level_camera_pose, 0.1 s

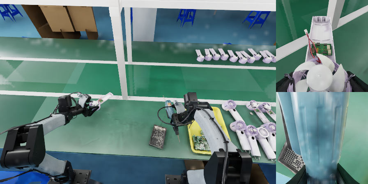R 217 701 332, -28 94 17, 94 24 23, 31. L -286 722 468, 63 46 63, 74 -9 -67, 63. Camera 832, 1 78 63, 100 -1 0
R554675333472594517594524523031 L429681367563546563574491433063

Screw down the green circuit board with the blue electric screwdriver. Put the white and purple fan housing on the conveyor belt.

R558673336478595521597519516000 L423673382555540574580500440032
